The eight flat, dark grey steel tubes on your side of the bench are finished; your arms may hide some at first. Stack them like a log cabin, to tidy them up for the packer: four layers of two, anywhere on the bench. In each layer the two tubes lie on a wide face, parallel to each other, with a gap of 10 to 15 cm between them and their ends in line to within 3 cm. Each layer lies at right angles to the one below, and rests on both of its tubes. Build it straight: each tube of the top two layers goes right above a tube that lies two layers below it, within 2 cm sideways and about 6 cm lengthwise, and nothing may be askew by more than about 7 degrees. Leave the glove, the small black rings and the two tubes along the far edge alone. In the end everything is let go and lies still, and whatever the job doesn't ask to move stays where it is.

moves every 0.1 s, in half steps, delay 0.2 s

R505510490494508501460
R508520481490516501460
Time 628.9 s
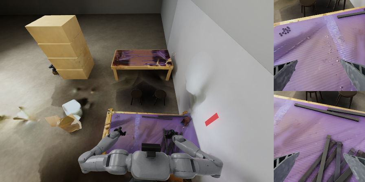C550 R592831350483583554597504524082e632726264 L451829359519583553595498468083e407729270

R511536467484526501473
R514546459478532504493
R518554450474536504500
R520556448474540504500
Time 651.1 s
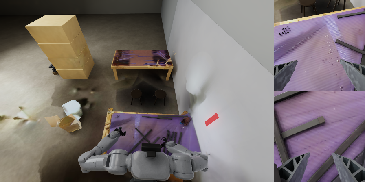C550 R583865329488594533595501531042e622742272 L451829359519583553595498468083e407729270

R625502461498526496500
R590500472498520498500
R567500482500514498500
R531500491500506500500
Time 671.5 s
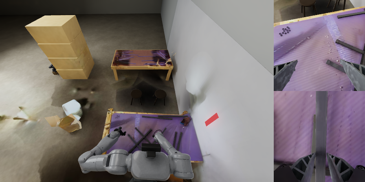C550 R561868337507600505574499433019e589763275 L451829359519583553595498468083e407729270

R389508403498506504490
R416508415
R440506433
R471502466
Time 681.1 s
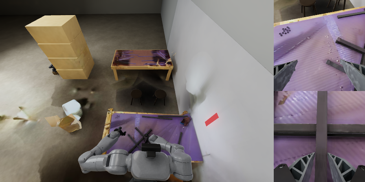C550 R529875344477594525573500569031e586759291 L451829359519583553595498468083e407729270

hold
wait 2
R502486498
R502472498
R524458496502506500500
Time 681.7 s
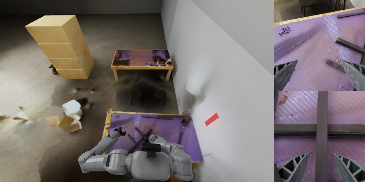C550 R529874344476594525573500569042e587759290 L451829359519583553595498468083e407729270

R545454490500514500500
R590468476500528498500
R620482470500538498500
R641498456498544498500
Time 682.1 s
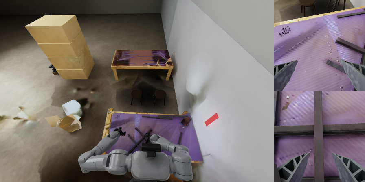C550 R534866343478594527577500563042e596757286 L451829359519583553595498468083e407729270

R645500455498546498500
R647502455498546498500
R647502455498546498500
R647504455498546496500
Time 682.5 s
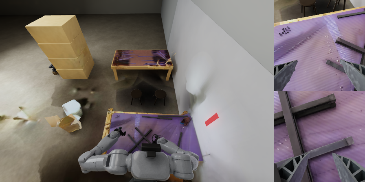C550 R559864337486594532593501537042e609753274 L451829359519583553595498468083e407729270

R645504455498544496500
R643504456500544498500
R645504455500546496500
R647508453498546496500
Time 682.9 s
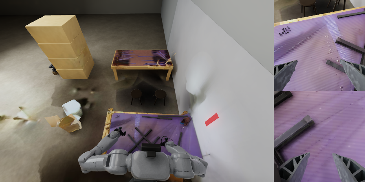C550 R586864330497594535600501504042e618747264 L451829359519583553595498468082e407729270

R645510455498544496500
R633510460498540498500
R621510463498538498500
R592508472498528498500
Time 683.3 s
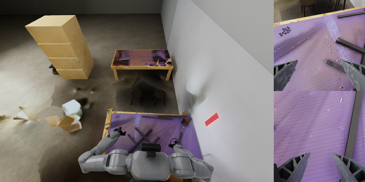C550 R613866323508594533596501472042e623741258 L451829359519583553595498468082e407729270

R567508480500520498500
R531504489500510498500
R511502493
hold
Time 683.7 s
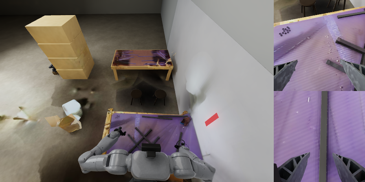C550 R629867318515594531590500456042e623740257 L451829359519583553595498468082e407729270

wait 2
R498534498
R498566500
R494576501
R492568505
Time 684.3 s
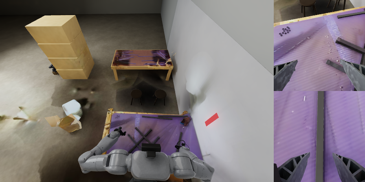C550 R631871317516594531589499455042e621743258 L451829359519583553595498468082e407729270

R497542506
R495522506
R499508506500498500460
R498504502500498500460
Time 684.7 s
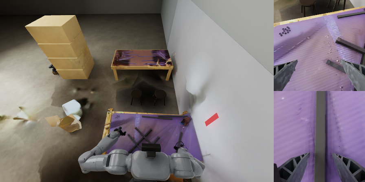C550 R630882317516594530589500455042e612752263 L451829359519583553595498468082e407729270

R500500500500500500472
R500500500500500500482
R500500500500500500482
R500500500500500500482
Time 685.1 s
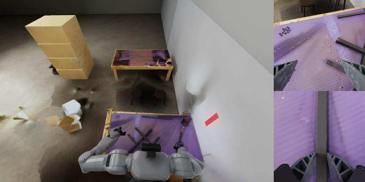C550 R630883318515594530589500455019e612752263 L451829359519583553595498468082e407729270

R500486500
R500470500
R500442500
R500424500500496498490
R454432500502482500490
R414448499500472500490
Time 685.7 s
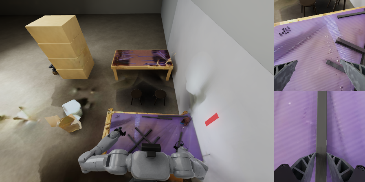C550 R628877318515594530589500454019e616748260 L451829359519583553595498468082e407729270

R375472499500464500490
R365484500500462500490
R359492500500462502490
R356494506500462504490
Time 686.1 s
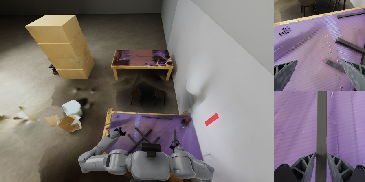C550 R611867318510594533596499474019e622742257 L451829359519583553595498468082e407729270

R356496508500464502490
R354496509500464502490
R352496509502462504490
R354496509502462504490
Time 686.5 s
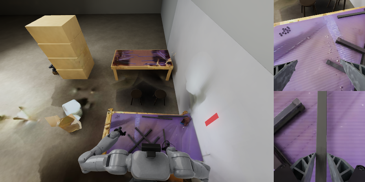C550 R587866318503594533600498497019e619745258 L451829359519583553595498468082e407729270

R354498509500462502490
R352498511500464502490
R355498513502464502490
R354498511502462502490
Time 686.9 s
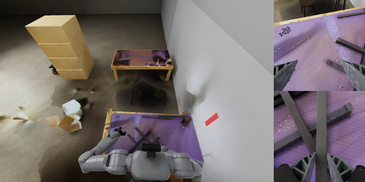C550 R556866318492594532596499527019e609754263 L451829359519583553595498468082e407729270

R352500509502462502490
R352500509500462504490
R362502508500466504490
R376500511502470502490
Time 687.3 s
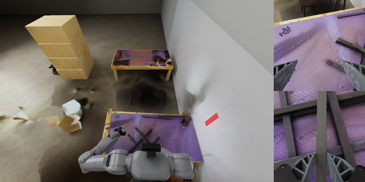C550 R529867319483594529586499552019e597761271 L451829359519583553595498468082e407729270

R406500508502476502490
R430498508500482502490
R468500507500492500490
R486498505
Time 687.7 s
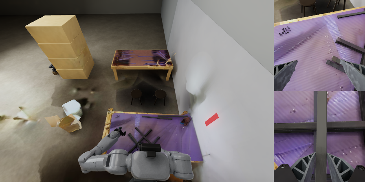C550 R509868319477594525575500566019e584764278 L451829359519583553595498468082e407729270

hold
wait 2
R498514502
R500530502
R500534500
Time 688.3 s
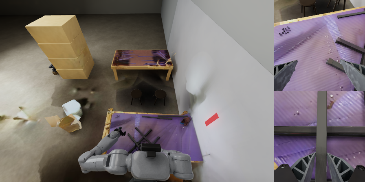C550 R505868320476594524573500569019e581764279 L451829359519583553595498468082e407729270

R500530500
R498518500
R498510500
R496502500500500500524
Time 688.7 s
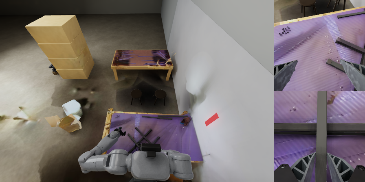C550 R505874320477594524573500569019e577765280 L451829359519583553595498468082e407729270

R498500500500500500524
R500500500500500500519
hold
hold
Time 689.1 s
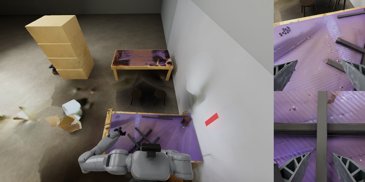C550 R505875320476594525573500569040e576765280 L451829359519583553595498468082e407729270

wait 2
R502486500
R502472500
R504446502
R510428499
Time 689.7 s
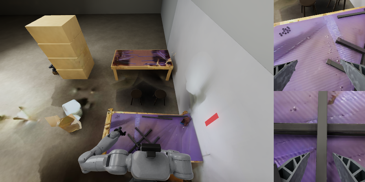C550 R504873320477594525572500569041e578765280 L451829359519583553595498468082e407729270

R551430506500506502500
R593444510500512500500
R636472516500516496500
R644484516500516498500
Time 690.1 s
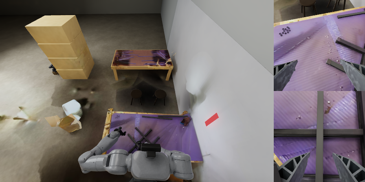C550 R506861320475594525573501568041e586763278 L451829359519583553595498468082e407729270

R650494515500516498500
R650498515500516498500
R648502515500516498500
R650502515500518498500
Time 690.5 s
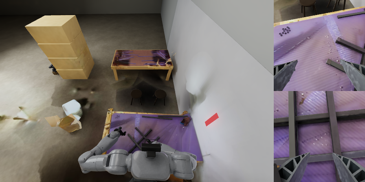C550 R535856324479594528581501559041e607755274 L451829359519583553595498468082e407729270

R650502515500518496500
R650500515500516496500
R638502514500514496500
R630502513500514496500
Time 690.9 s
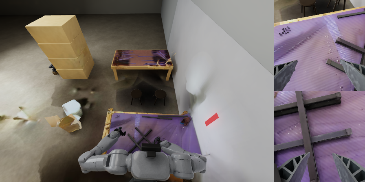C550 R562856328482594530587501549041e619745270 L451829359519583553595498468082e407729270

R595500508498512498500
R573500506500508498500
R534500503
R516502499
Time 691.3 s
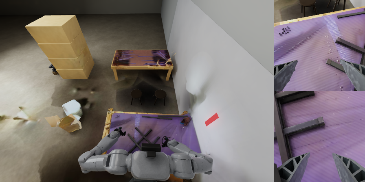C550 R582856330485594531591500542041e625738269 L451829359519583553595498468082e407729270

hold
hold
hold
hold
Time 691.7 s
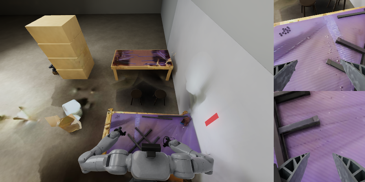C550 R586856330486594532591500541041e626737269 L451829359519583553595498468082e407729270

hold
hold
hold
hold
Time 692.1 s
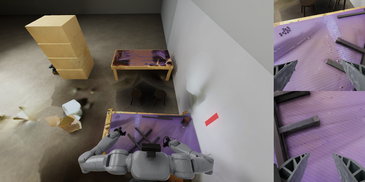C550 R586856330486594532591500541041e626737268 L451829359519583553595498468082e407729270

hold
hold
hold
hold
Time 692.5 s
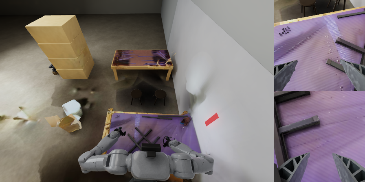C550 R586856330486594532591500541041e626737268 L451829359519583553595498468082e407729270

done
